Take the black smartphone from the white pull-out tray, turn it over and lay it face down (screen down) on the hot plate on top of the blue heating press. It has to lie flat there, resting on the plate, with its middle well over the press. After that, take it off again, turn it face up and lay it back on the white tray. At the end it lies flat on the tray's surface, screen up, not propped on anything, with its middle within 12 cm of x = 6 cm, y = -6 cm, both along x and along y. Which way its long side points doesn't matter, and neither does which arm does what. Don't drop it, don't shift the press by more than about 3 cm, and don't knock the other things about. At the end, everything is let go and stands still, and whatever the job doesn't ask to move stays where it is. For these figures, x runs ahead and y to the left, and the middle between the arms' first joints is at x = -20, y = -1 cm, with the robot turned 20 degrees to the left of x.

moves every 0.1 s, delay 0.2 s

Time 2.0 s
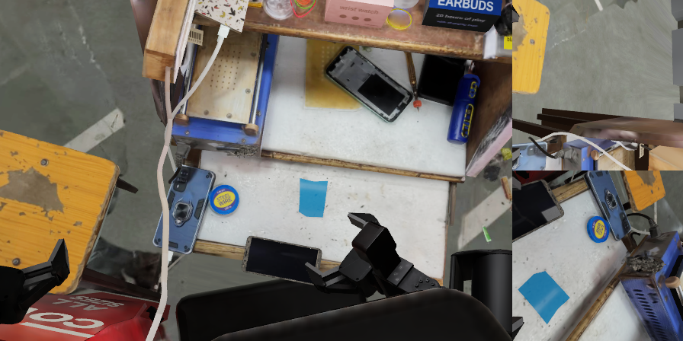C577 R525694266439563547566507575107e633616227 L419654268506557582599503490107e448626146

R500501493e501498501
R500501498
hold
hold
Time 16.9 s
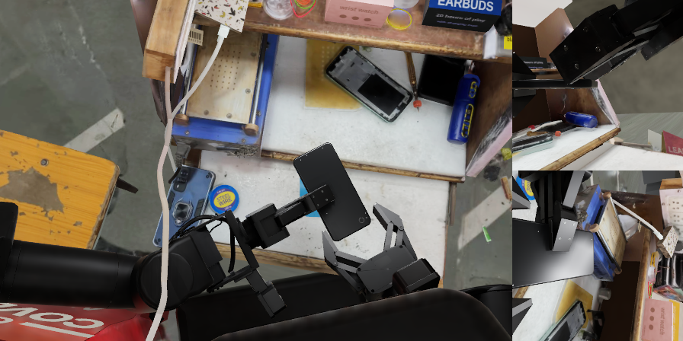C577 R533672274457535584589498546084e632615233 L526671283589499546493599516007e410621248

R499500500500500500476
R500500500500500500481
R500501500500500500481
R500500500500500500481
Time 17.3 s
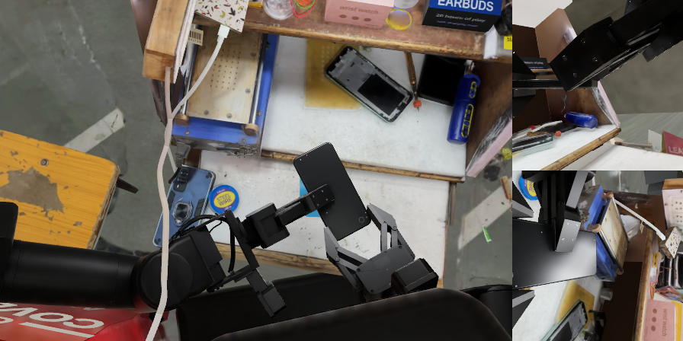C577 R533672273457536583589498546070e632615233 L526671283589498546493598516007e410621248

L500500500500500500540
L500500500501500500540
L500501500500500501539
L499502501500500501519
L499501501500500500507
hold
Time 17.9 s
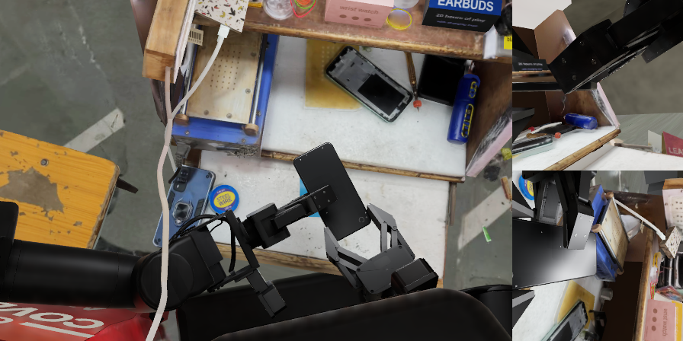C577 R533672273458536583589498546070e632615233 L527670283589498546494598517049e410621248

hold
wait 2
L498503498501501501500e499498501
L491508491504505502500e498493504
L481514483508510504500e495485508
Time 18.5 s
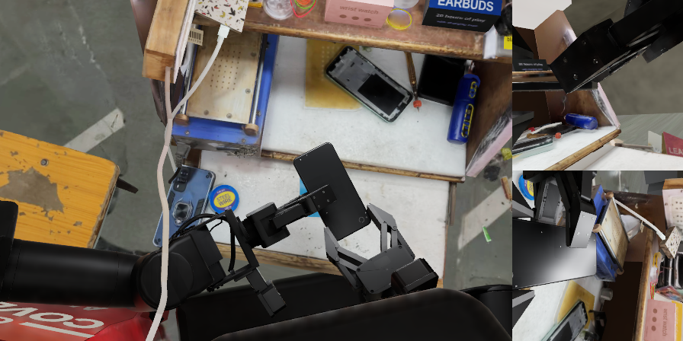C577 R533672273458536583589498546070e632615233 L526670283589498545494598517052e410620249

L468521478510514507500e492477511
L456524474510516508500e491472512
L446524473509517509500e490469511
L441522474507517510500e490469509
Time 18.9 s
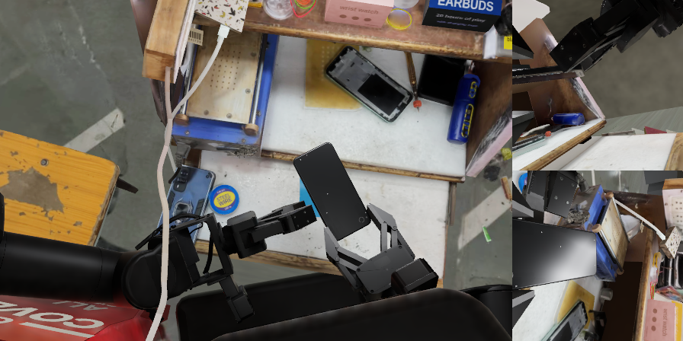C577 R533672273458536583589498546070e632615233 L517676275595498531493595529052e408615252

L441518479506515509500e491471507
L449512484504512507500e493477504
L466507490502507505500e496485502
L485502497501503502500e498493501
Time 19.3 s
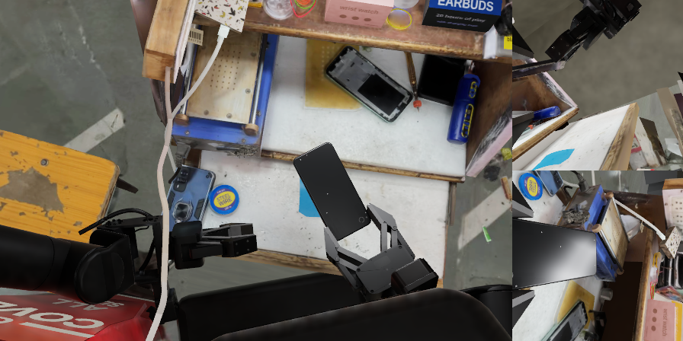C577 R533672273458536583589498546070e632615233 L495683266599506509491591540052e405604255

L496500499
hold
hold
hold
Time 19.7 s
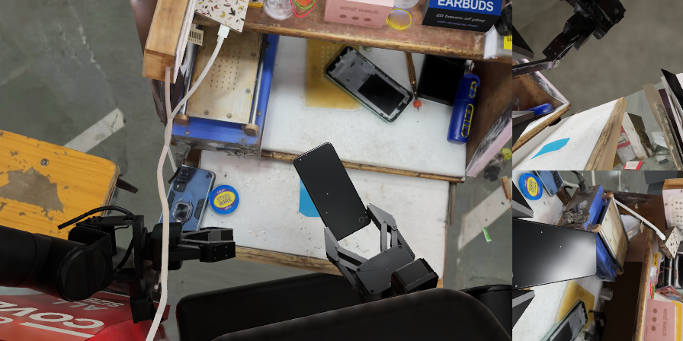C577 R533672273458536583589498546070e632616233 L489685264600509505490590542052e404601255

R497501502e498504500
R488502508501501500490e492513499
R476503518503502500490e484525499
R466503528504504501490e475535498
R458501537504505501490e466542498
R453498544504507501490e457545497
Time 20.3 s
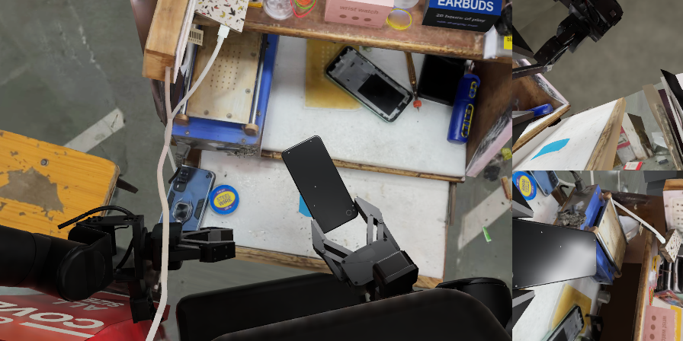C577 R526673278459534585589497545070e627622233 L489685264600509504490590542052e404601255

R452494549502509501490e449545497
R454492551499511501490e442542496
R458489552497512502490e438537495
R463488549494512502490e435531494
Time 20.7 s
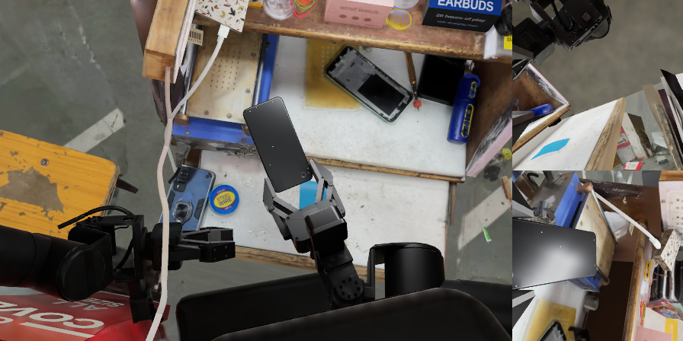C577 R508674295468532589593495535070e610639232 L489685264600509504490590542052e404601255

R468490543491511502490e436523494
R473492536490509504490e440516495
R478495529489507504490e447510495
R483497521489506503490e455505496
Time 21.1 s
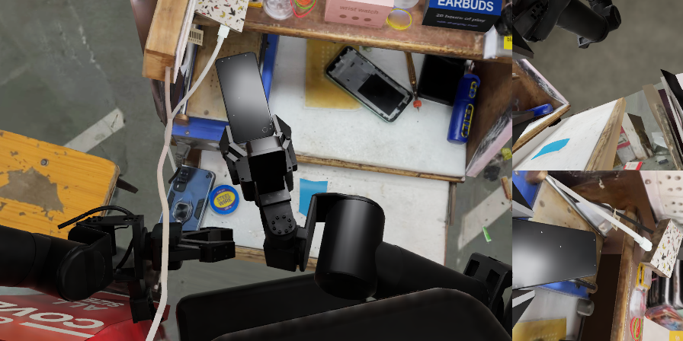C577 R494670313480540589598500522070e585651231 L489685264600509504490590542052e404601255

R487497514492504503490e465502497
R492499508495502502490e480501498
R497501503e492500499
hold
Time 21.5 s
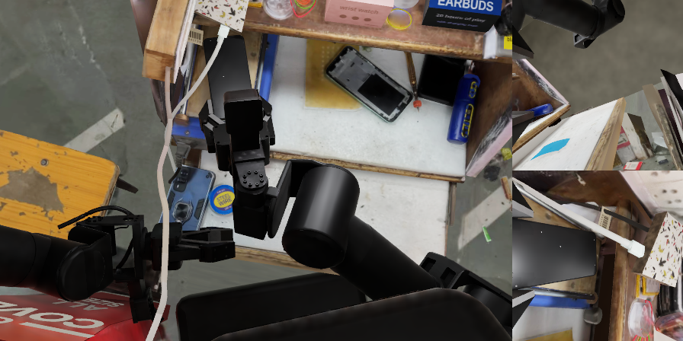C577 R488669321484550585599507515070e568653230 L489685264600509504490590542052e404601255

hold
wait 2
R498503501500503499490
R496504502500506498490
R494504501501506498490e494498513
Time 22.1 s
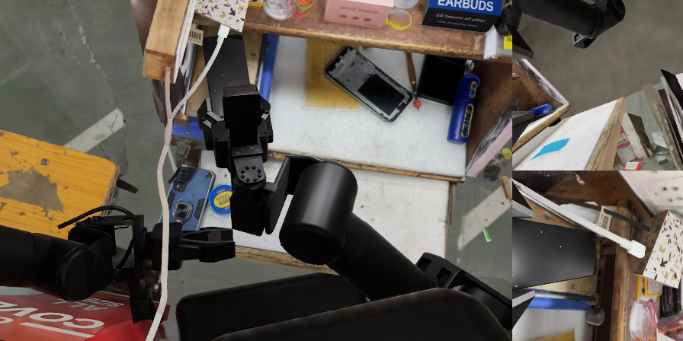C577 R488669321485552584599507513070e566653231 L489685264600509504490590542052e404601255

R494504501501504499490e499498518
R496504502501503498490
R496503501501503498490
R495503501500503498490e496498512
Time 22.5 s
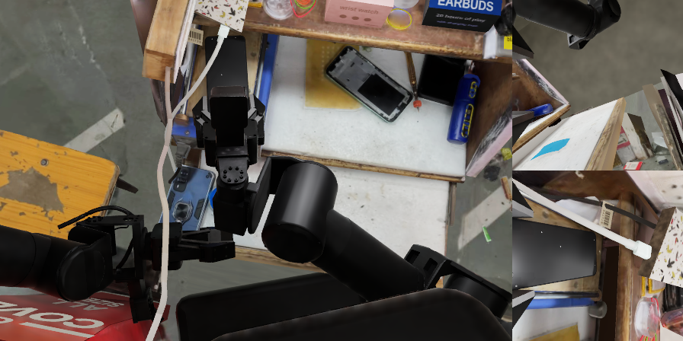C577 R486671322493552585600504506070e564653234 L489685264600509504490590542052e404601255

R496503501500503499490e498497515
R497501502502503498490
R497502500501503498490
R497502500
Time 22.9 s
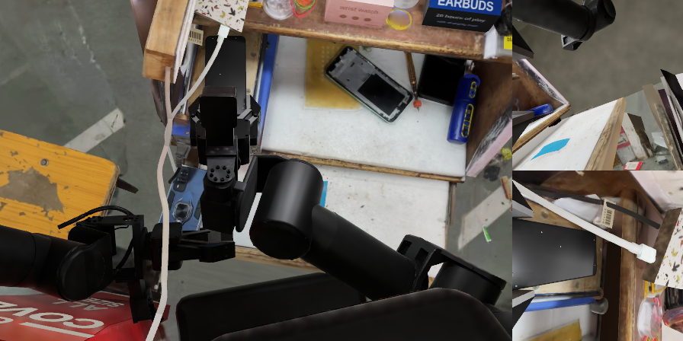C577 R485672323498551586600502501070e562652238 L489685264600509504490590542052e404601255

R498501501e502498510
R499502501e504498512
hold
R500502500500501500490
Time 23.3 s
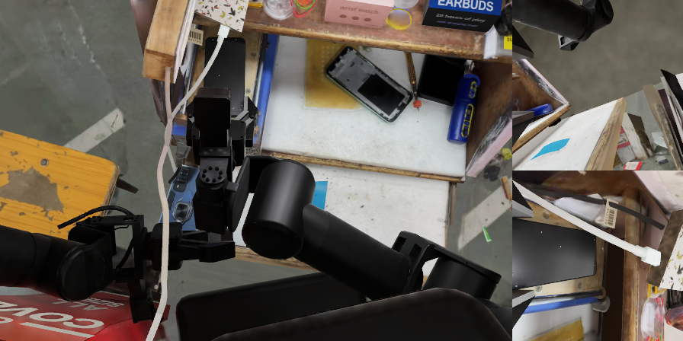C577 R484673323501552586600501499070e561652239 L489685264600509504490590542052e404601255

R500503500
R499503500
R499502500501501499490e501498507
R499502500e502498509
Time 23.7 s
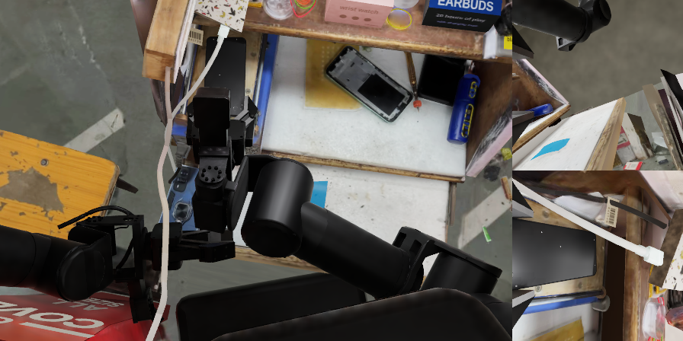C577 R484674323502551586600501498070e561652241 L489685264600509504490590542052e404601255

R499502501
R500503501
R500503500
R500502500500500500514
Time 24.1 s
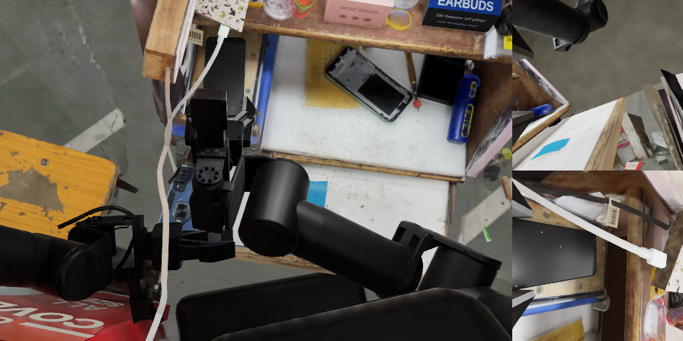C577 R484675323503551586600500497070e561651243 L489685264600509504490590542052e404601255

R500502499500500500512
R500502499500500500510
Re501499504
R500502499e501499504
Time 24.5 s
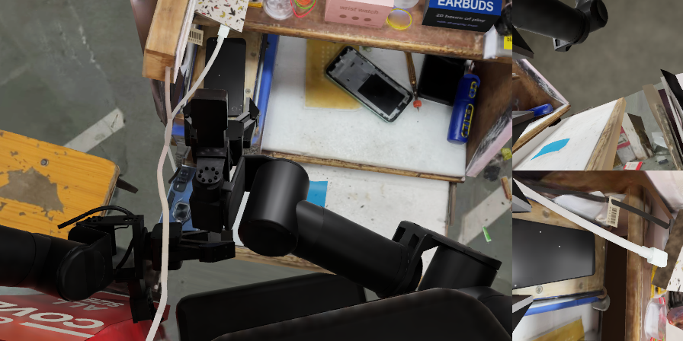C577 R484675324503551586600500496079e561651243 L489685264600509504490590542052e404601255

hold
hold
hold
hold
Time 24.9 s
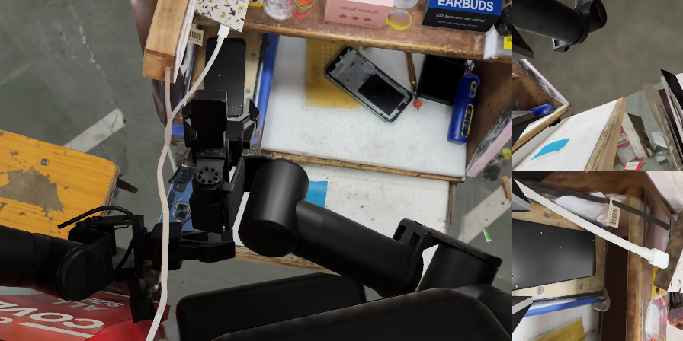C577 R484675323503550586600500497080e562651244 L489685264600509504490590542052e404601255

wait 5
R500500500499500500470
R500500500499500500470
R499501500500500500477
R499501499500500499481
R499501499500500500481
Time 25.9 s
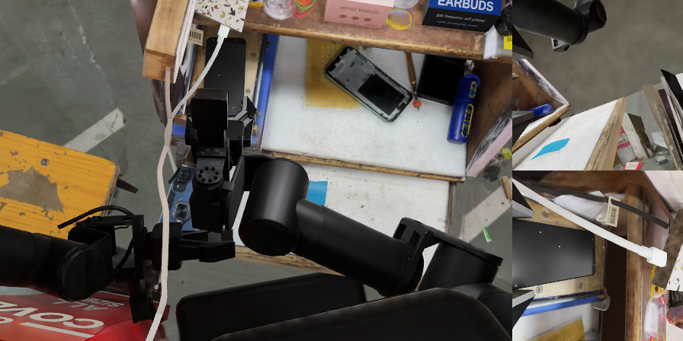C577 R484675324503551586600501496070e562651244 L489685264600509504490590542052e404601255

R500501499499500500481
R501496498499498500490
R503490497499497501490
R503490499
R506488501501496503490
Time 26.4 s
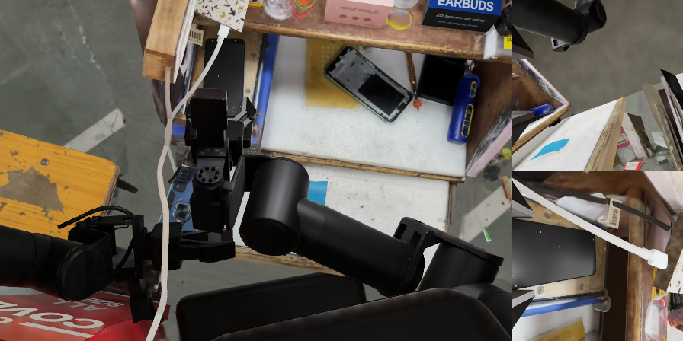C577 R484675323501552585600500498070e563651244 L489685264600509504490590542052e404601255

R508487500501492504490
R508489501501495503490
R507488500501495503490
R508487499500492504490
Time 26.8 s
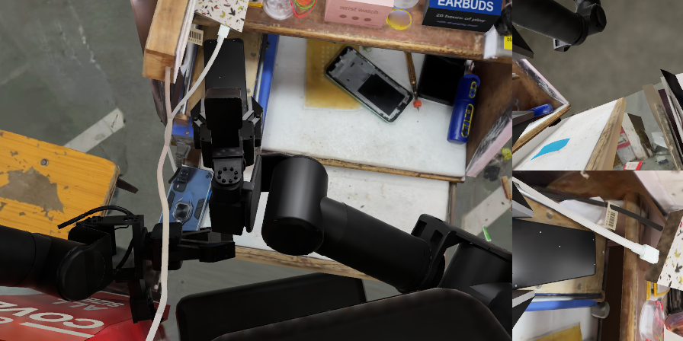C577 R486672322493552585600503506070e570651244 L489685264600509504490590542052e404601255

R509489502501495503490
R504492503
R499494501
R500494501
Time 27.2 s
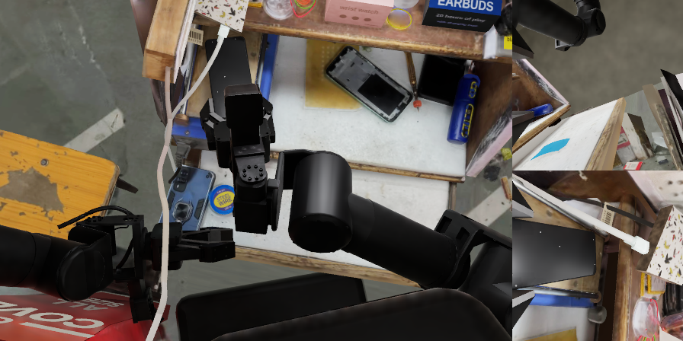C577 R489670321485553584599507514070e576650245 L489685264600509504490590542052e404601255

R500495501
R500495501
R500497501
R500497501
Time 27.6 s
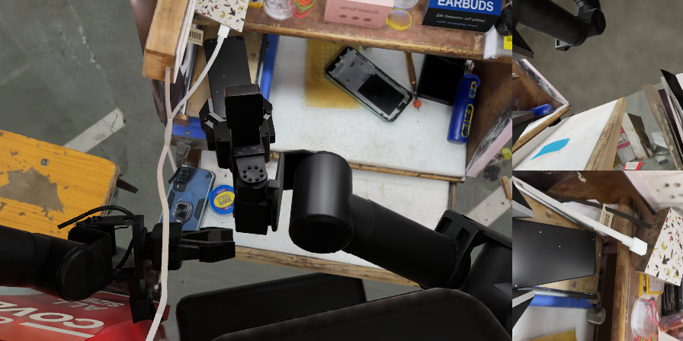C577 R488669321484552584599507514070e576650245 L489685264600509504490590542052e404601255

hold
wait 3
R501500500501499500490e503499501
R504500496504498499490e511497503
R508500488508496497490e523494506
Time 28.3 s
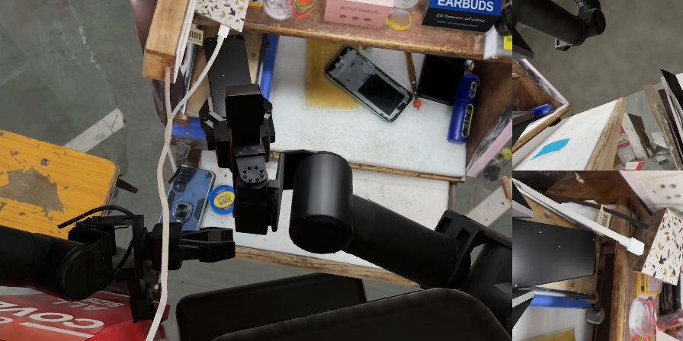C577 R488668321484552584599507514070e577650245 L489685264600509504490590542052e404601255

R513503479511493496490e534490508
R519506471513491496490e543486509
R525509463512489497490e549480508
R532512455509487497490e553475507
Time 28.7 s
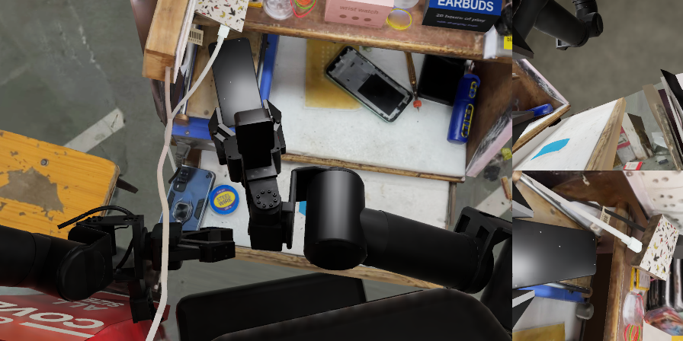C577 R493668316481541589598502520070e587647247 L489685264600509504490590542052e404601255

R541513450507487497490e555469505
R548513447504488498490e553464502
R552511447500489499490e550461499
R553507451497492499490e545460496
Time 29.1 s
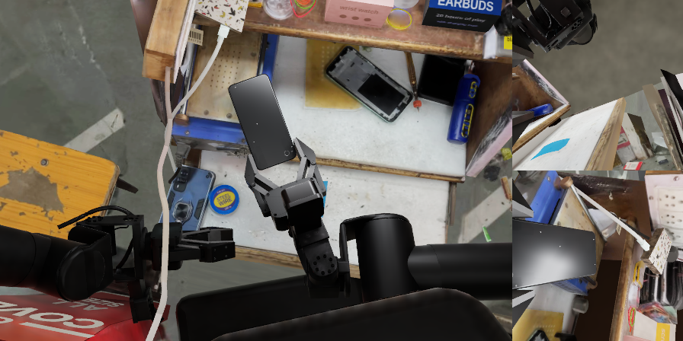C577 R506671298468529590594495535070e608636248 L489685264600509504490590542052e404601255

R550502456496494500490e538462494
R543499464495496500490e530466493
R533498473495498500490e522473493
R519497484497499500490e512484496
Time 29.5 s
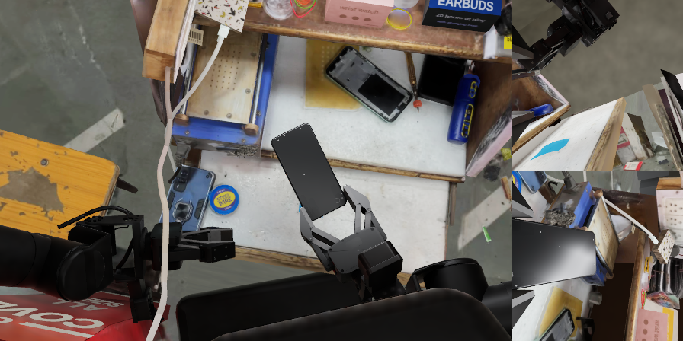C577 R526673279459531586590497544070e624622246 L489685264600509504490590542052e404601255

R508499493e505493498
R502500498
hold
hold
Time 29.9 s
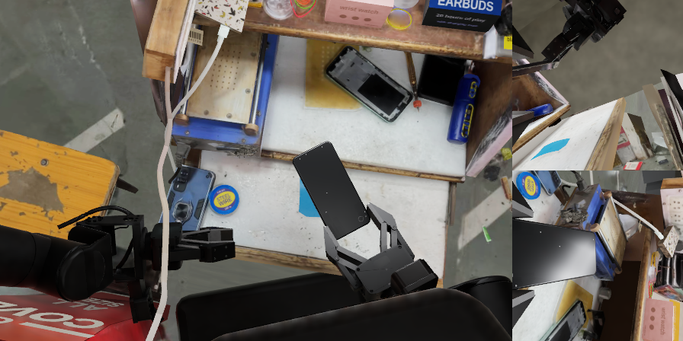C577 R533672274458535584589498546070e629616244 L489685264600509504490590542052e404601255

hold
L507499503500498500500e501503499
L526496510499493497500e503511498
L548490517496488494500e507522497
L563483521493484491500e510530494
L566476527492482489500e511534492
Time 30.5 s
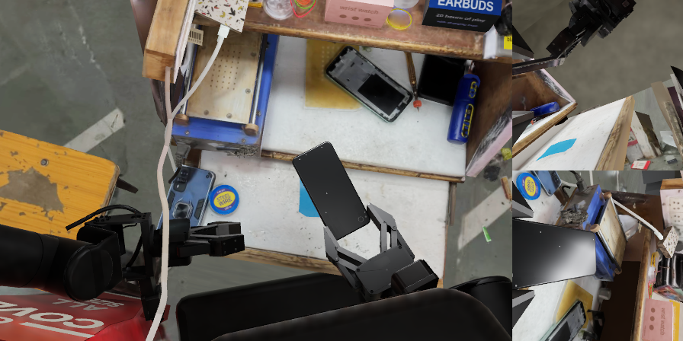C577 R533672273458534584589498546070e629616244 L495684268599508511488591540052e405604255

L561473527489481489500e512534489
L549473526488483491500e511530488
L535476520490487492500e508524489
L520484513493491494500e506516492
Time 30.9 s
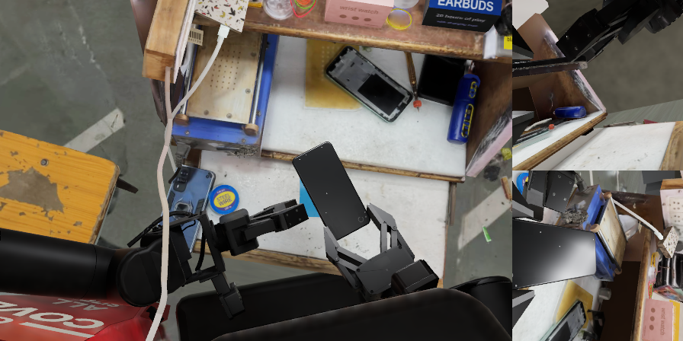C577 R533672273458534584589498546070e629616244 L519676278593500536490596525052e408615252

L509494504496496497500e503508496
L503499500
hold
L501501498
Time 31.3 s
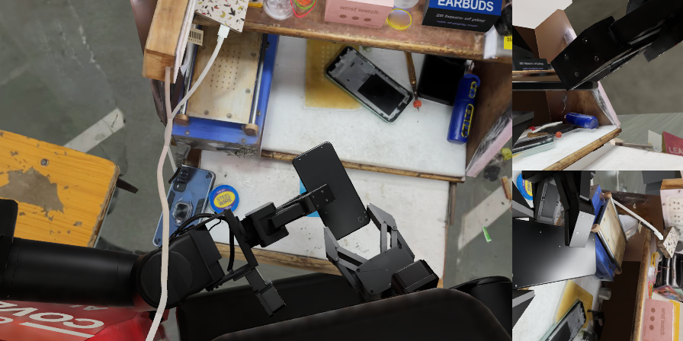C577 R533672273458534584589498546070e629616244 L526670283589498546494598517052e410621249

L501500498
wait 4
L500501500501500500472
L500502500501500501472
L500503500501500501480
L500502500501500500470
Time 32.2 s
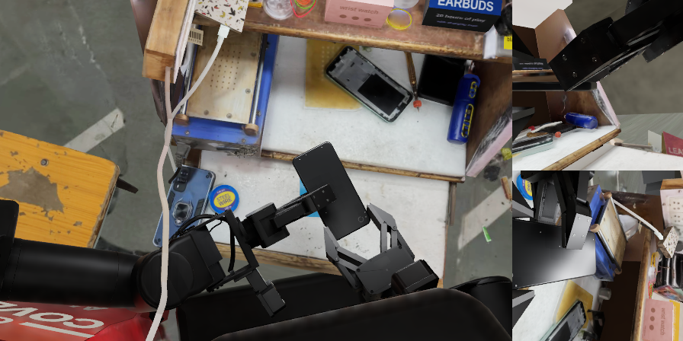C577 R533672273458534584589498546070e629616244 L526671283589498546494598516037e410621249

L500501500500500500474
L500500500500500500485
L500501501500500500493
L500501501500500500493
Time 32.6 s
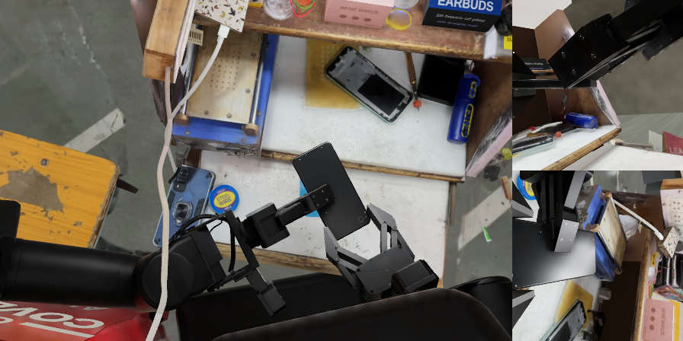C577 R533672273458535584589498546070e629616244 L526671283589498546494598517007e411621249

L500501500500500500493
R500500500500500500529
R500500500500500500529
R500500500500500500525
R500500500500500500508
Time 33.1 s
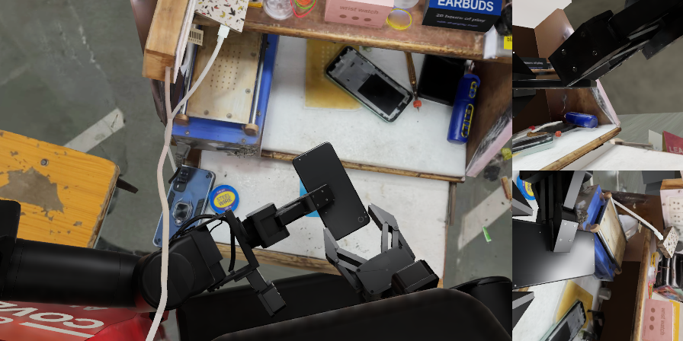C577 R533672273458534584589498546081e629616244 L526671283589498546493598517007e411621249

L500498500492501495493
L500499500483501490493
L499497503471500483493
L500497502461500478493
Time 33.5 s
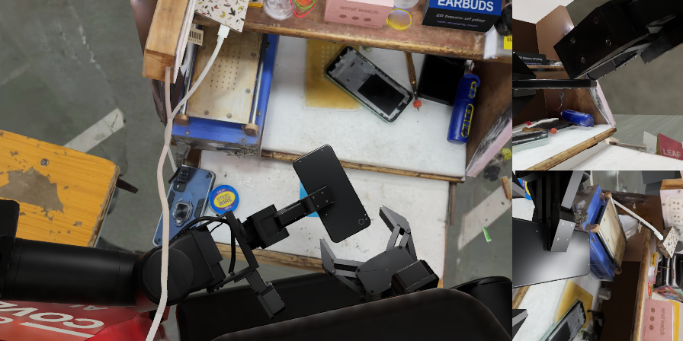C577 R533672273457534584589498546098e629616244 L527672282589499545498600508007e410621248

L499497504456500474493
L498498504453500472493
Re502500494 L498499504452500473493
Re502500494 L499500502452501473493
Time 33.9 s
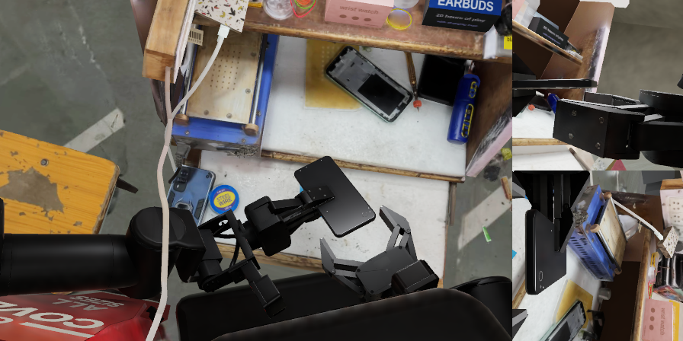C577 R533672273457534584589498546098e630616244 L527671282589498545527582450007e410622247

L500500501452500472493
L499501500452500472493
L500501498452501472493
L500502497452501472493
